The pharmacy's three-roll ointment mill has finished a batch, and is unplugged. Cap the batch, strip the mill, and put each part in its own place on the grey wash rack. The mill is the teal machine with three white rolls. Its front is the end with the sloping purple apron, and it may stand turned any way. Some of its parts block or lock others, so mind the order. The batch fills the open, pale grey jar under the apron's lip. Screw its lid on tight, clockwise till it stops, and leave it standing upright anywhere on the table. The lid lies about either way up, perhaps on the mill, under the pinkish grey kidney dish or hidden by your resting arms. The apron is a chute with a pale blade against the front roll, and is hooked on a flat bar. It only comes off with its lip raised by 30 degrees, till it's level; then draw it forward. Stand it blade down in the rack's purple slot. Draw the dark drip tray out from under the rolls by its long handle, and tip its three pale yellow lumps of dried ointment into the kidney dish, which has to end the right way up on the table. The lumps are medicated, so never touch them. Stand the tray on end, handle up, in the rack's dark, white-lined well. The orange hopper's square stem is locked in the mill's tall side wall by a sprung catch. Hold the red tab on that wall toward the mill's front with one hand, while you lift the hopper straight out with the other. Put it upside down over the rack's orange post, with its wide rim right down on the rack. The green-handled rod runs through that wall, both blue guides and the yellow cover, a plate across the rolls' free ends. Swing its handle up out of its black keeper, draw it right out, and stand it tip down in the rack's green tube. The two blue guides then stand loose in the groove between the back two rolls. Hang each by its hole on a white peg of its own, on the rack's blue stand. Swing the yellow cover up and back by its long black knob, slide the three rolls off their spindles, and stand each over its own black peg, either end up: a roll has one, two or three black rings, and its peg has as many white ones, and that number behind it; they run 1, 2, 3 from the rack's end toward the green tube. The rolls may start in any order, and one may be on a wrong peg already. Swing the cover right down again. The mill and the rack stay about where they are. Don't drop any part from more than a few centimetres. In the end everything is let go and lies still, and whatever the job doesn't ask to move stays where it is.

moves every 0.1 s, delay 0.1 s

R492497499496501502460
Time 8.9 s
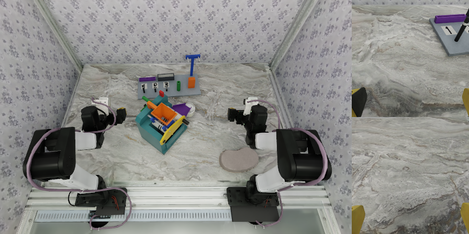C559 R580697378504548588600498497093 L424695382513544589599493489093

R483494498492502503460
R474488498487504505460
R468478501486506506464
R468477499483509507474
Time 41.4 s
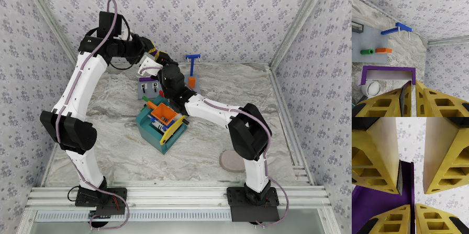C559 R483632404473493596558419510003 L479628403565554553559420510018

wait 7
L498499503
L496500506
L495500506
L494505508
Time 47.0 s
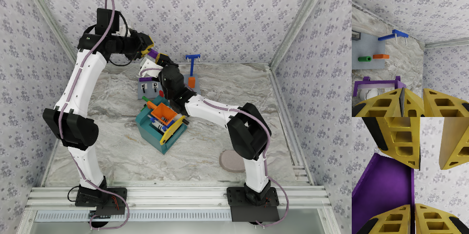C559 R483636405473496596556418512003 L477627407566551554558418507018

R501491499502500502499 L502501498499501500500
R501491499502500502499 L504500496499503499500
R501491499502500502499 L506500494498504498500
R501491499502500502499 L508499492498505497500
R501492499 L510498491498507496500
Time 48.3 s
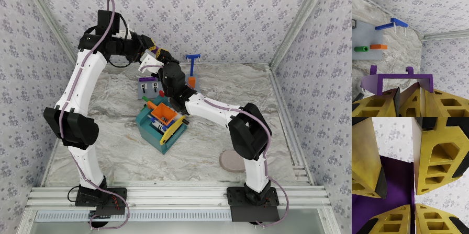C559 R484630405475490596561421508003 L479629404571552547555417509026

R497515499497499496499 L500500500
R499515499497500495499
R499515499497500495499
R499515500497500495499 L494493499
R498515499497500495499 L487486499
R499515499497500496499 L480479495
R500515500497501496499 L473473491
R502515501497502496499 L468469487504499500500
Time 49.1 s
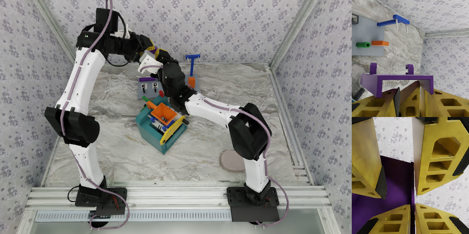C559 R482630404471489595560421509003 L477628403572554544555417512026

R506516504497503496499 L466464486506499500500
R508514497493499496499 L465460485509500501540
R510511489490496497499 L462455482512500501540
R507515479486488497499 L471453473520507501533
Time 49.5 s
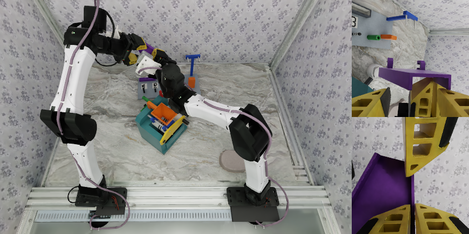C559 R483622401470485594564423508003 L464627399569559542556419520065

R496532472481481495499 L484450463527514500513
R497536468479477496499 L484450454531515501506
R499535467478476497499 L485444452537516501500
R507534467478477499499 L490443453542517501500
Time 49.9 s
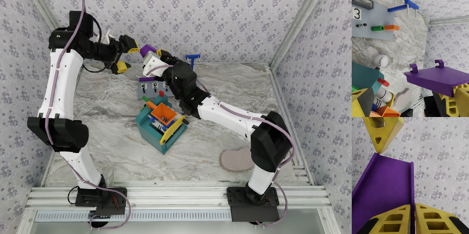C559 R485619389453491588563427526003 L460626387574557537558419509078

R507541468476476498499 L501441452545521500500
R492562479476479492499 L513439463541520498500
R480579492476484486499 L514439477536516497500
R475587502477489483499 L512443488531511496500
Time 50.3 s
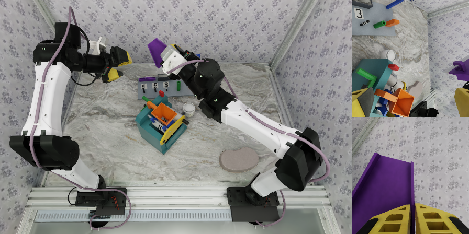C559 R493607380443484581567435534003 L457625378576553537560420492078

R477589506478492482499 L510449491527509496500
R479584508479494482499 L510449491525508496500
R481581508480494483499 L509448490525508496500
R483576508482496484499 L508451491523507496500
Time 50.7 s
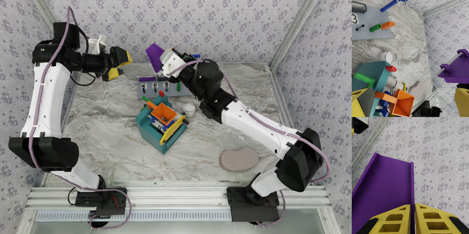C559 R490612379438490578563435542003 L458622377578550538559421483078

R492567497481491487499 L512456479526510497500
R503549485481486492499 L515468468526514498500
R508525482486488497499 L513484473519512499500
R515503473489485502499 L513499473516513501500
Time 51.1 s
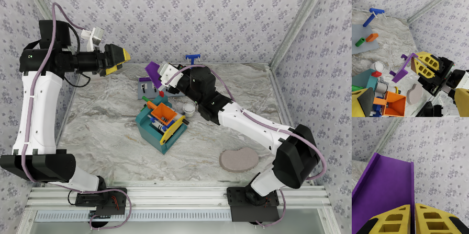C559 R489632379431511571551438560003 L460610367583538540553426459078

R518488464490482506499 L516507475516514502500
R515486469493486505499 L513511482512511502500
R515488468491484505499 L515507477515513501500
R514496465489481504499 L516505473518514501500
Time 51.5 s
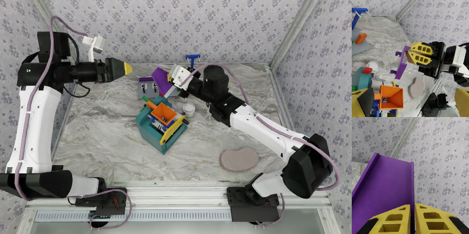C559 R493627372421509560547445569003 L463611359587534536549433444078

R518502462485479504499 L520510466520517502500
R519501459484477504499 L521511463521518502500
R514498456484476505499 L520511464522518502500
R512498455484475504499 L519514465522518502500
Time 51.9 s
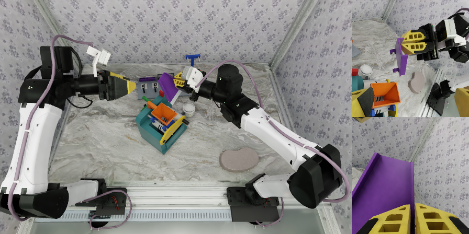C559 R499627365412510546537455581003 L468612347591529528540445427078

R508501455484474504499 L517516466522517502500
R506503455483474503499 L516517466522517502500
R501507454483474502499 L514518466521517502500
R498508452483473502499 L513518467521517502500
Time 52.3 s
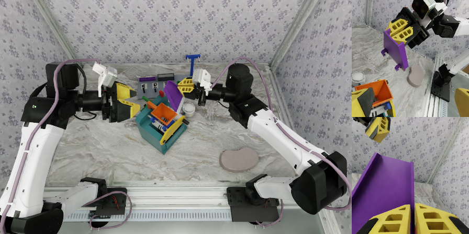C559 R501627353402508520517470594003 L473616332595526516525467409078

R494510452484474502499 L514520474517514502500
R491511455485476502499 L515520481513511502500
R492507464489481502499 L512517490509508502500
R489506469492484501499 L510514501505504503500
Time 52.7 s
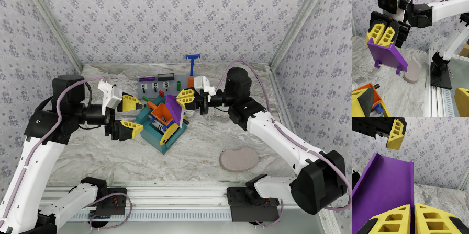C559 R499630342400506497496483598003 L477620322597524506511483402078

R489508475494487500499 L509513508502500503500
R488511480494490499499 L510514510499499503500
R489514484493492498499 L509515512498498503500
R491514488493493498499 L507514512497497503500
